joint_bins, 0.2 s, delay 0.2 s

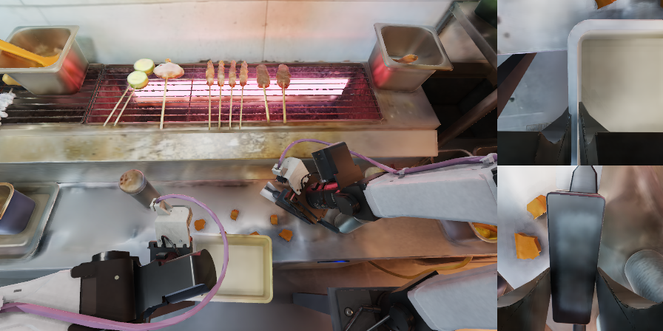R joints 24 96 27 4 -16 -30, 233 -154 101, 26 41 -87, 84 -54 -1, 38. L joints -75 69 22 -29 -23 -71, 83 120 146, 43 -11 -89, -4 -99 11, 4. Camera 42 -5 699, 47 -2 -88, -1 -100 1

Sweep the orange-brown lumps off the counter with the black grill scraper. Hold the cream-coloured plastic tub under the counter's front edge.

128 128 128 128 128 128 0 112 150 130 141 124 112 0
